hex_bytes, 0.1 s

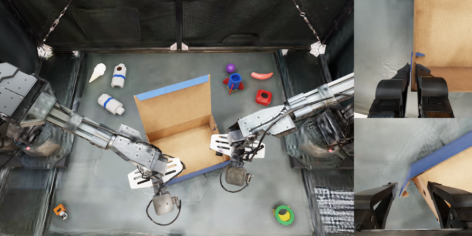R 155 746 229, 0 100 0, -98 0 21, 48. L -74 768 160, 0 100 -1, 95 0 32, 5. Camera 828, -2 90 43, 100 2 0

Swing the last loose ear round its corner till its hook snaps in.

7FE804848800800800353800800800800800800FFF
